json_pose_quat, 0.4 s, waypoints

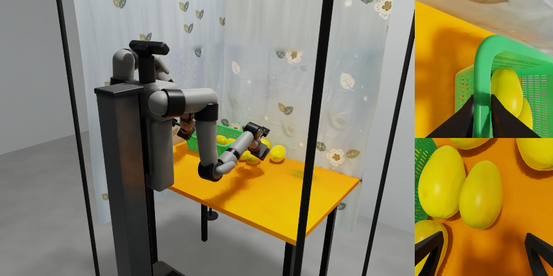R 510 -148 84, 62 37 -69, 18 -93 -33, 83. L 460 250 104, 63 48 -62, 71 -3 70, 16. Camera -812 -937 720, 72 60 -34, 64 -77 0
{"right": {"position": [0.510, -0.148, 0.084], "rotation": [0.191, -0.919, -0.028, -0.343], "gripper": 0.083}, "left": {"position": [0.460, 0.250, 0.104], "rotation": [0.096, 0.579, 0.688, 0.427], "gripper": 0.016}}

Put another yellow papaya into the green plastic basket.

{"right": {"position": [0.540, -0.121, 0.036], "rotation": [0.201, -0.912, -0.022, -0.356], "gripper": 0.080}, "left": {"gripper": 0.009}}
